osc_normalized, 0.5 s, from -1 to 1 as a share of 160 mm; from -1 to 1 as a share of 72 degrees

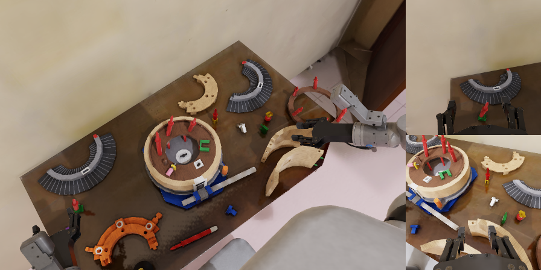R 258 -402 216, 75 36 -56, 39 -92 -6, 36. L 469 216 213, 96 -15 -25, -16 -99 -1, 72. Camera 130 48 901, 37 -31 -88, -65 -76 0

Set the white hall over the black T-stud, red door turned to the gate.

[0.041, 0.778, -0.151, 0.246, 0.036, 0.149, 0.06, 0.000, 0.000, 0.000, 0.000, 0.000, 0.000, -1.00]
